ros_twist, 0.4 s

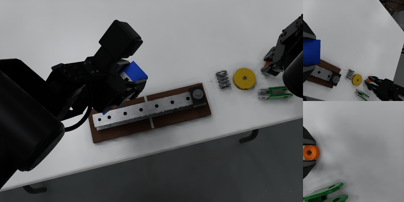R 480 -289 16, 8 15 -98, -87 49 0, 27. L 446 67 201, 32 -56 -77, -86 -51 0, 44. Camera 212 70 825, 27 -5 -96, -19 -98 0

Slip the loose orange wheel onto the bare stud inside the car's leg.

right_twist: {linear: {x: -0.014, y: 0.068, z: 0.172}, angular: {x: -0.25, y: -0.28, z: 0.36}}
right_gripper: {position: 0.000}
left_twist: {linear: {x: 0.000, y: 0.000, z: 0.000}, angular: {x: 0.00, y: 0.00, z: 0.00}}
left_gripper: {position: 0.000}
